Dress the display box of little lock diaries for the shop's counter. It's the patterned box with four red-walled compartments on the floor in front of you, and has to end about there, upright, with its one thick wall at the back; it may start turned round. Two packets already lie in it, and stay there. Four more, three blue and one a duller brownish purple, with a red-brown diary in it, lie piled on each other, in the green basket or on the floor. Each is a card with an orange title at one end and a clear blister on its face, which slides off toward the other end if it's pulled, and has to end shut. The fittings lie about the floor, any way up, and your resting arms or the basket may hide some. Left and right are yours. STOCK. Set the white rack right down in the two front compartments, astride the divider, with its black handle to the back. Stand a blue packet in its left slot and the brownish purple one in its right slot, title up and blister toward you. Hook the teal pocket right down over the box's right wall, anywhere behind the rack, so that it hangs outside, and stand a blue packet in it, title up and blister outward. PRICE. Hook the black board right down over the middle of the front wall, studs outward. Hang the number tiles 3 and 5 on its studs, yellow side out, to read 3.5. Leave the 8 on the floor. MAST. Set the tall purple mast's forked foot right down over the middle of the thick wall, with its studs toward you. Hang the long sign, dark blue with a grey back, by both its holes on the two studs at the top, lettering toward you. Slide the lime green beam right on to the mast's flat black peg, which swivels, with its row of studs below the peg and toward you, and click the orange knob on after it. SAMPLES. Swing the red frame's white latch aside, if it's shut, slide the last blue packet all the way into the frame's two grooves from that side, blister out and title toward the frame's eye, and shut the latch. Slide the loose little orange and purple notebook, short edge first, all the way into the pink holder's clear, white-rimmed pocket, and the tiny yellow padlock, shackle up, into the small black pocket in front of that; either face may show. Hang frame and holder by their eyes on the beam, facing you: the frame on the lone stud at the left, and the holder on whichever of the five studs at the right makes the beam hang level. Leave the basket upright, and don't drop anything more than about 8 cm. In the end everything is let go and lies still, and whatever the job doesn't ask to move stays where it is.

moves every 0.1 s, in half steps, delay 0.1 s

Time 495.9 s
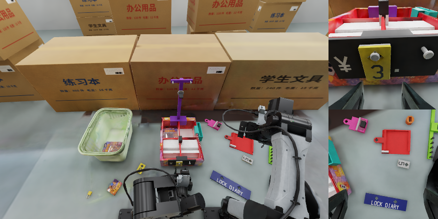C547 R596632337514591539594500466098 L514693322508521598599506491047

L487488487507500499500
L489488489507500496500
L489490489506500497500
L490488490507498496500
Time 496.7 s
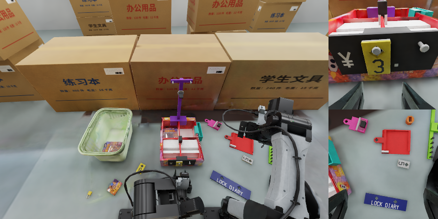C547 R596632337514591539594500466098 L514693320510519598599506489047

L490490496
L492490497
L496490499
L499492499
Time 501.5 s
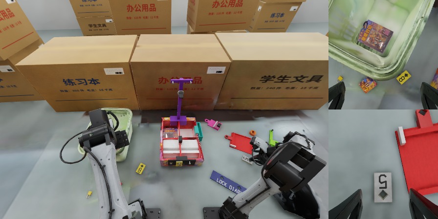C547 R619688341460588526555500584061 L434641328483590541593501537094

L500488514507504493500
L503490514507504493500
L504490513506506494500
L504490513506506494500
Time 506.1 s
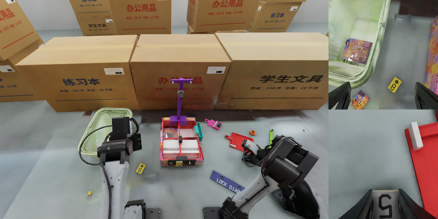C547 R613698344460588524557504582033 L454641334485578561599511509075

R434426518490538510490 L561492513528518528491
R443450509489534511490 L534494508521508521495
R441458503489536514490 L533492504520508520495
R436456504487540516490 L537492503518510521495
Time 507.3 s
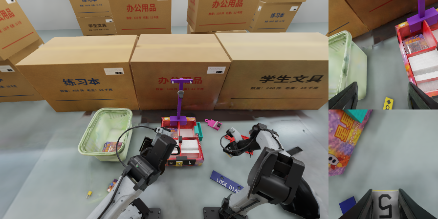C547 R581681348454586522582532547033 L485638334493556582588542478062

R421444497483530520490 L545498483520512517500
R419444496482530521490 L549498482520512517500
R446456497487524516490 L530504490516504513500
R446454497487522516490 L533510487516506513500
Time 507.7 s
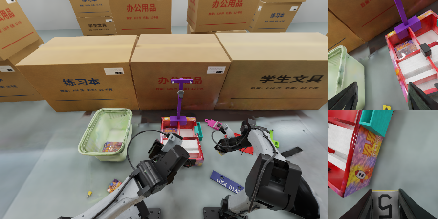C547 R568676348448583519583544534033 L496637332500550587582550471062

R438450497484522516490 L538514482516508513500
R424442497483522517490 L555516473516516516500
R442444502492518514490 L540514480513510513500
R446440506492518511490 L538514482516506513500
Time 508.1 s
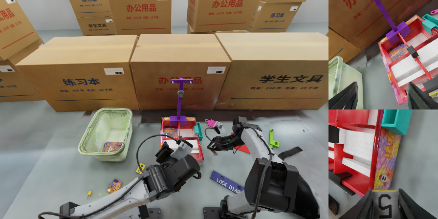C547 R557674346443581513581554522033 L505639328506545589575557466062

R441438506490518513490 L544512476520508514500
R426432506486518514490 L559516469521512516500
R443442506492514511490 L540514477518506513500
R445440504489516511490 L513506493514498506500
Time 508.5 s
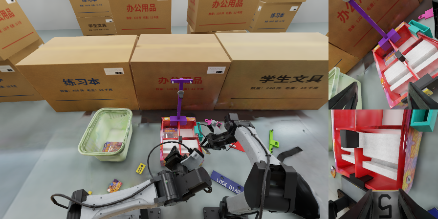C547 R547669345439579507579560511033 L515641324511540591567565463062

R439438504486518511490 L492500500511494500500
R426434503483518511490 L489500500508494500500
R418432503479518513490 L489502500507496501500
R424438503477518511490 L487502499506496503500
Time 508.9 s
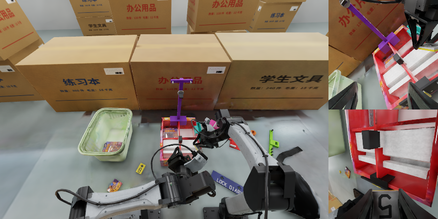C547 R536663344436577502577564499033 L515640324510538592568565466062

R432446506477518511490 L489504497506496503500
R453460507483516509490 L490502499
R462464507486516506490 L493500499
R466464509487514504490 L494500500
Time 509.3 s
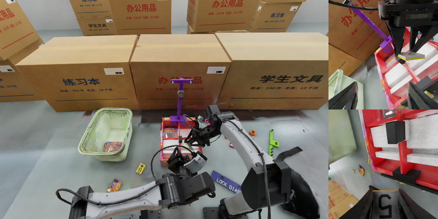C547 R527659343433574496574566486033 L514641324508536593567567468062

R466462509490510504490
R470466510493508504490
R477470509496508504490
R479472507499506504490
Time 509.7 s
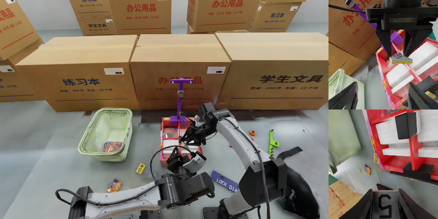C547 R522657343432573493573565477033 L514640324508535593568567469062

R486472509503504503490
R487472510503504503490
R486472511503504503490
R484474510
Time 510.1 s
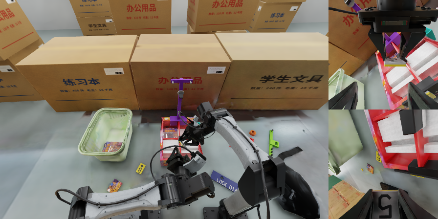C547 R520656342432573492572564473033 L514640324508535593568567469062

R486474511506502503490
R490476510506502503490
R493476513508502503490
R496478513508500503490
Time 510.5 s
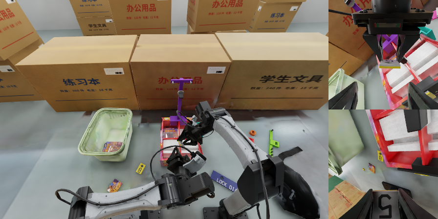C547 R518655342432573491572563471033 L514640324508535593568567469062

R497478511510500504490
R497478511511500503490
R497478511511500503490
R497480511511500503490
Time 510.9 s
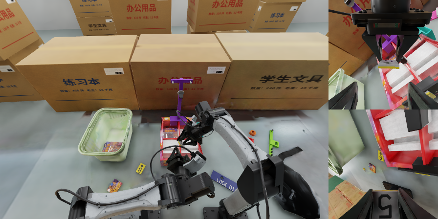C547 R518655342432572491571564471033 L514640324508535593568567469062

R499484510508500503490
R500488506507500501490
R500492503
R500494503
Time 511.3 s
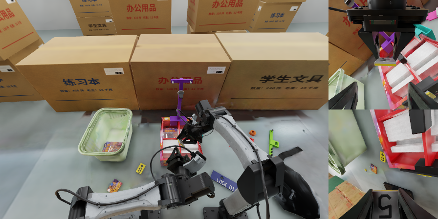C547 R518653343431572493571565472033 L514640324508535593568567469062

R501494501
R501494499
R501496499
hold
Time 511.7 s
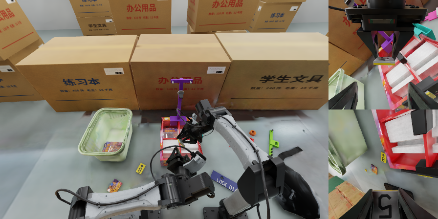C547 R518652343431572494571566473033 L514640324508535593568567469062

hold
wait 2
L504504510500502497500
L506506520501504496500
L507506527500504494500
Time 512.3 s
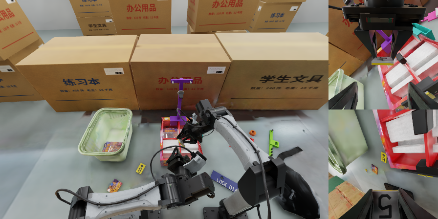C547 R518652343431572494571566473033 L514642324509535593567567468062

L504496524501504493500
L507490521503504494500
L504494518
L500496520
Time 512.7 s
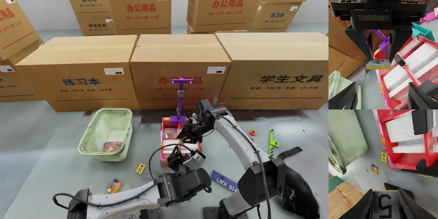C547 R518652343431572494571566473033 L515643327510535593568566468062

L499498521501502501500
L499496521
L499494516
L500494508
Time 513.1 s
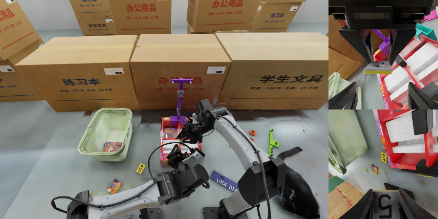C547 R518652343431572494571566473033 L514644330510535593567567467062

L500492506
L499492504
L497492506
L497492506
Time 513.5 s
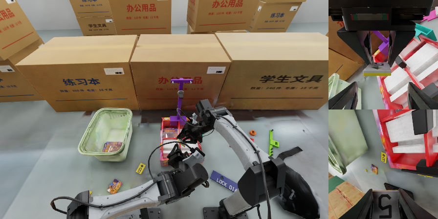C547 R518652343431572494571566473033 L515644330511535593566567467062

L497492503
L499494501
hold
L504498510500502497500
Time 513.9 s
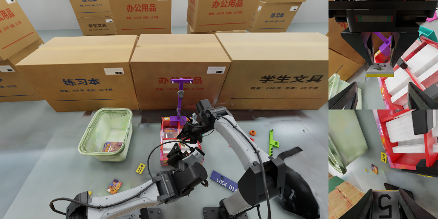C547 R518652343431572494571566473033 L514644331511535593567567467062

L509500520500502494500
L509502517
L510506516
L509508514
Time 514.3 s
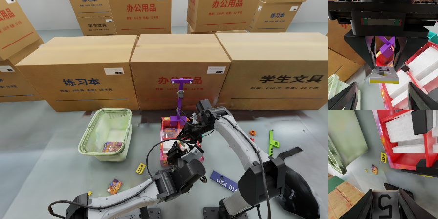C547 R518652343431572494571566473033 L515643333512534593569565467062

L507512516500502503500
L506514517
L506514517500500506500
L506514517
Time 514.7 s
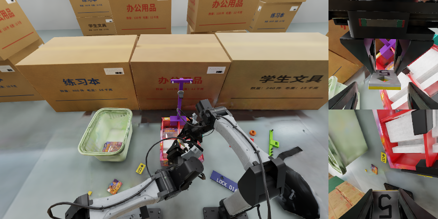C547 R518652343431572494571566474033 L514644336511534593569565468062

L507512513
L506510508
L507508504
L506508503
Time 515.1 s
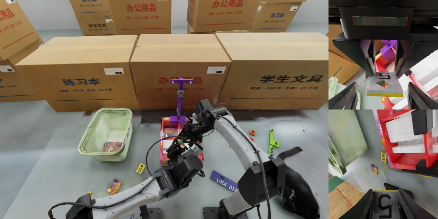C547 R518652343431572494571566474033 L514645337511534593568566468062

L504508501
L504508501
L504508501
L503506500
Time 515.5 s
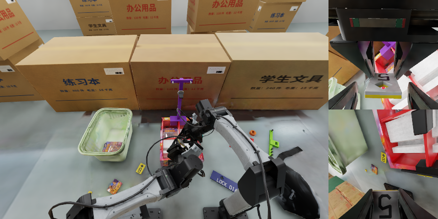C547 R518652343431572494571566474033 L515645337511534593568566468062

hold
hold
hold
L500500500500500500460
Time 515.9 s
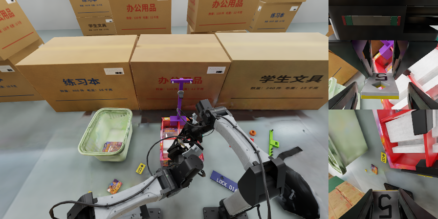C547 R518652343431572494571566474033 L515646337511534593567566468062

L500500500500500500460
L500500500500500500479
L500500500500500500489
L500500500500500500489
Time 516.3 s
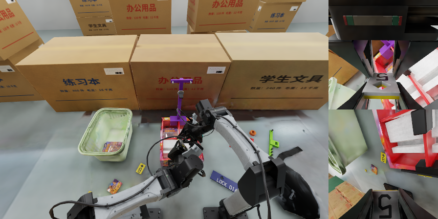C547 R518652343431572494571566474033 L515646337511534593567567468033

L500500500500500500489
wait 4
R501502493494500500514
R503504483490500499514
R516490484490500499510
R528476486490500499500
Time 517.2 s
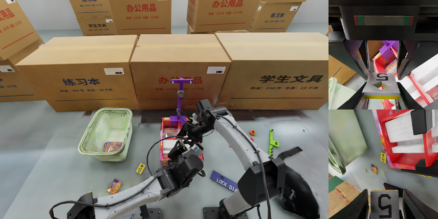C547 R518653343431572493571565473045 L515646337511534593567566468033

R537460491
R541452499499500501500
R537456497500498503500
R531462494500496503500
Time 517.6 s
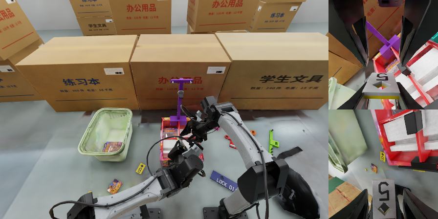C547 R524646344432573495571565473045 L515646337511534593567566468033

R520472494
R513480496
R506488492496496504500
R504490493
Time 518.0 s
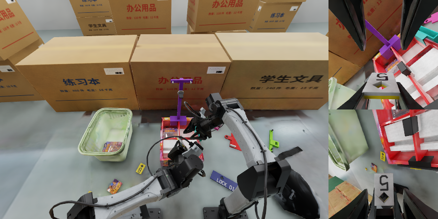C547 R527643345432573495572565475045 L515646337511534593567566468033

R501490493
R503490494
R501490496
R500490497
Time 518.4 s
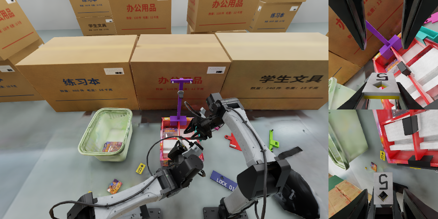C547 R527643344432573495571565475045 L515646337511534593567566468033

R500494497
R500496497
hold
hold
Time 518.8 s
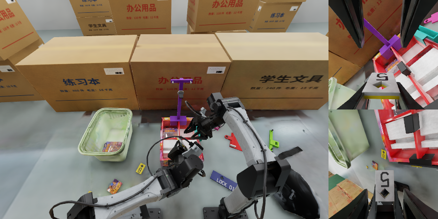C547 R527642344431572494571566474045 L515646337511534593567566468033

hold
R528496494508504489510 L504518493487502496490
R558490487517506477510 L508536486473502490490
R569488484520508472505 L510544484469502489490
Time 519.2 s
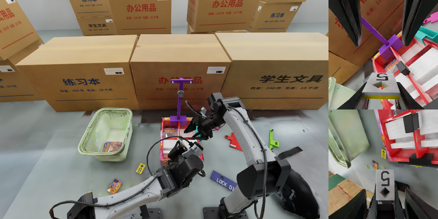C547 R530642344432573495571565474055 L515648337512538592568565465033

R583482476524508465513 L513538479467498482490
R590482474525506460513 L514530475467496476490
R586488479521506462507 L514522475470496476490
R590490480521506459514 L514524469469494475490
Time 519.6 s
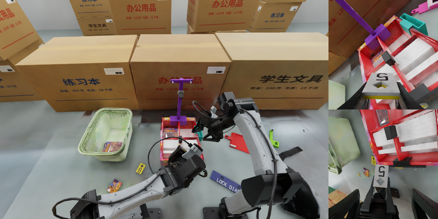C547 R542639342443582506579557476067 L517655335514551585573553456033

R595492481521508456514 L515528462467494476490
R590490483521508459508 L515526462469494477490
R593488486520508458516 L517528458467492479490
R598488487520508455515 L517528455466490480490
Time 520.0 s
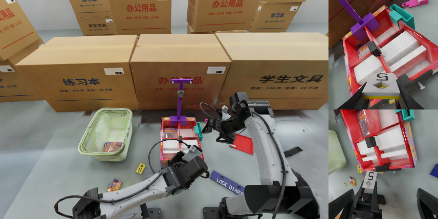C547 R554637340457589516586545477088 L518661330518561577579538452033

R592490490517508458508 L518526456467490482490
R595488490518508456500 L517528455467488484490
R598488490520508455500 L515530453466486486490
R595486493518508456500 L514528455467486487490
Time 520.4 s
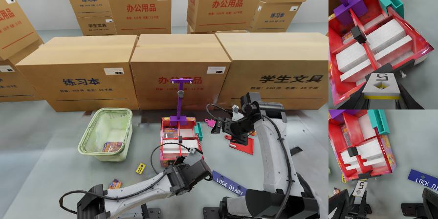C547 R568636339474594523592532475095 L521667324519571568584524451033

R598486498518510456500 L513530456467484487490
R602488503520510455500 L511530458466480489490
R598490507520512458500 L511526460470480490490
R599490503518512456500 L513530462467474493490
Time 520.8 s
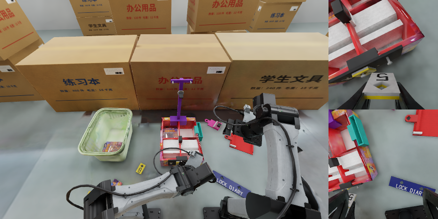C547 R581634338492595531594518472095 L524674319519579558589512455033

R598490498517512458500 L513534462465470493490
R576492500514510466500 L507524470473476496490
R557492503511506472500 L503524475473472496490
R541492504510504476500 L501524479472466497490
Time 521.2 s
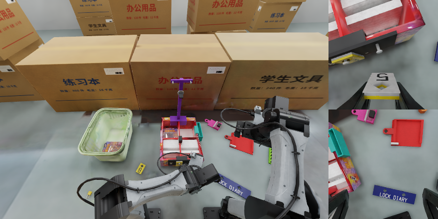C547 R591633337505593535595507468095 L525680314515586548594503466033

R534494503510504482500 L507526487472460497490
R528494500508506483500 L507528493473456499490
R521492501508506486500 L500522503477458500490
R517492503507504487500 L494514511483462500490
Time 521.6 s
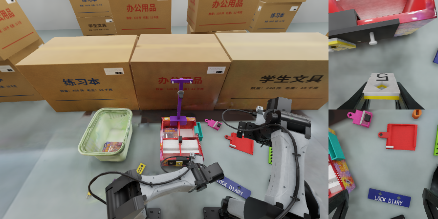C547 R594633337509593537595504468095 L528686313509592539599498483033

R514492503506504489500 L493506513487470501490
R514494503507504490500 L490500513492482503490
R514494503507504490500 L489498511494490503490
R510494501506504492500 L487498513496494504490
